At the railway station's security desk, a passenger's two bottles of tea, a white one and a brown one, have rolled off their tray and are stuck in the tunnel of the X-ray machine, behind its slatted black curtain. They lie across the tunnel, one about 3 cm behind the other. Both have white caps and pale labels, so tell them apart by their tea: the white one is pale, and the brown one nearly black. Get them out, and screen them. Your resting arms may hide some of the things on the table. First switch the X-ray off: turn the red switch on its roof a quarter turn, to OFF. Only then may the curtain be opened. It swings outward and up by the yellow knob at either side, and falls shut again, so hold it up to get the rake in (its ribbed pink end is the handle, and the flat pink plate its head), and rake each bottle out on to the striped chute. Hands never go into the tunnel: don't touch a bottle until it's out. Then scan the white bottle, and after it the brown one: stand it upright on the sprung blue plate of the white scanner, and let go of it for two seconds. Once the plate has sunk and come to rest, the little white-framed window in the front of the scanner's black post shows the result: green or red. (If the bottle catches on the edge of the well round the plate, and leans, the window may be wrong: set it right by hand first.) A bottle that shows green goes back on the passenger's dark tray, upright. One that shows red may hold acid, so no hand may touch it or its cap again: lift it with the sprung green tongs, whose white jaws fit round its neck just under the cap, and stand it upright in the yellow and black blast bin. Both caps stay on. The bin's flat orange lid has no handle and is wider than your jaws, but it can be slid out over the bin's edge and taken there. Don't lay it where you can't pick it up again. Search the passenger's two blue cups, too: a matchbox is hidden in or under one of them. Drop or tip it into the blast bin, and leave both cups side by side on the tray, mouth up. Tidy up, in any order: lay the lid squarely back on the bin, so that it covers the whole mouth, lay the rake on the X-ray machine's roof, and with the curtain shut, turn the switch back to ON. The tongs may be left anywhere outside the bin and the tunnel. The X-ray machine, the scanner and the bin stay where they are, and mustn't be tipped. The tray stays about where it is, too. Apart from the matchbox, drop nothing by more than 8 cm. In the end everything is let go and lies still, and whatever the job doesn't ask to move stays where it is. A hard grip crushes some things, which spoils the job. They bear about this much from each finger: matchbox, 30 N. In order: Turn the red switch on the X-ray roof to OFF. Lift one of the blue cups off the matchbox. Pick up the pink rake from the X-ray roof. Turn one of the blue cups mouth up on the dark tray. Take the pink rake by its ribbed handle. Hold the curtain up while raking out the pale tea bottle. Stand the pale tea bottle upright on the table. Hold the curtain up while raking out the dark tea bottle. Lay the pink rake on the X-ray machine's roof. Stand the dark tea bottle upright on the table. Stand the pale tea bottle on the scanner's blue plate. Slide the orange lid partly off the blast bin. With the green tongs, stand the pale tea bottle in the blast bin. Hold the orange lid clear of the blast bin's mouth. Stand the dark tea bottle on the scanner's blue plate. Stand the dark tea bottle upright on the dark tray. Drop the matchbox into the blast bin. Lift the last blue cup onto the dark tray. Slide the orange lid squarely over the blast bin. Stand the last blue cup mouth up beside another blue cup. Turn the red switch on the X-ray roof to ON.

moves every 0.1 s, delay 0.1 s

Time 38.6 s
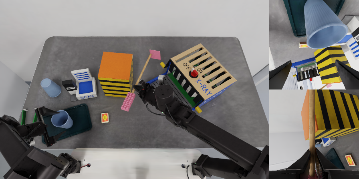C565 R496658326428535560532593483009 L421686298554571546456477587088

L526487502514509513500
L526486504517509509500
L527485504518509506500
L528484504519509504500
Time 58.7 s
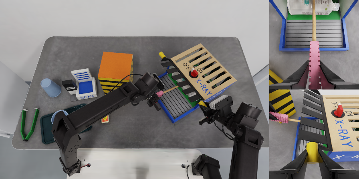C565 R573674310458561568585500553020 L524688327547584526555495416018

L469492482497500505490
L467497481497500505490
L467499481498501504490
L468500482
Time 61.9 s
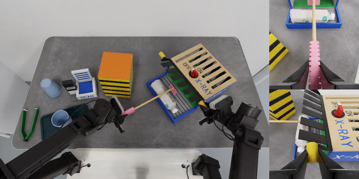C565 R573674310458561568585500553020 L490693308563569535553495416018

L494502497501500499490
L488504493501500497490
L480507488503498495490
L475507486505497493490
L479500489507494491490
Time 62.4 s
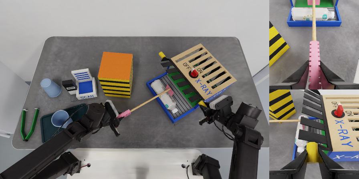C565 R573674310458561568585500553020 L486695305565567537554494416018

L485493494508491490490
R495508497 L491486499509488489490
R490516494 L493483503509486490490
R492527495 L496481505508484490490
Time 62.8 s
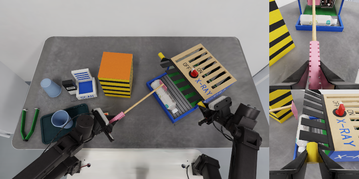C565 R572676309458561568585500553020 L480693302568552552562497422018

R494533496 L497480506508483490490
R497524499 L497486506505487493490
R504525503 L496486507505487492490
R508529505 L497484507506486492490
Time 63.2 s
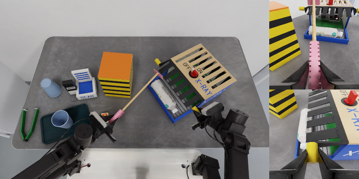C565 R569686307457560567585501553020 L480687302564540565572496431018

R508525505 L497485506506488493490
R511518507 L496486507506488493490
R512516508 L496489506505489494490
R513514508 L497489505504490495490
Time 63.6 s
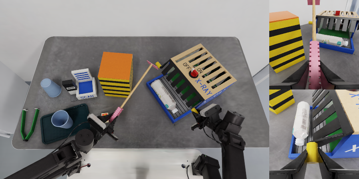C565 R572695309457561567585502553020 L480682304559530575580495440018

R510509506 L497491505503492496490
R509506506 L497495504501494498490
R509505506 L497497503501496499490
R509504506 L497499502
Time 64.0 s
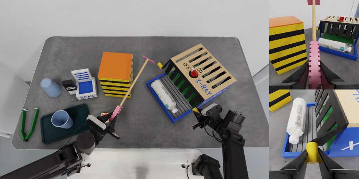C565 R575699311457561567585502553020 L480680305555526579583494444018

R508504505 L497498502
R506502504 L497499502
R505501503 L497499502
R506502504 L498500502
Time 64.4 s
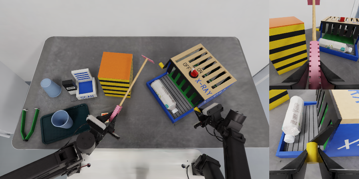C565 R577701312458561567585501553020 L480680305554526580584494445018

R507502504
R505501503
R502500502
hold
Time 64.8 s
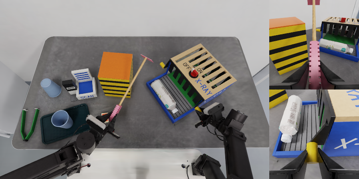C565 R579701313458561567585501553020 L480680305554525581584494446018

hold
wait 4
R501499501500500499527
R501499501500500499527
R502501499499500499520
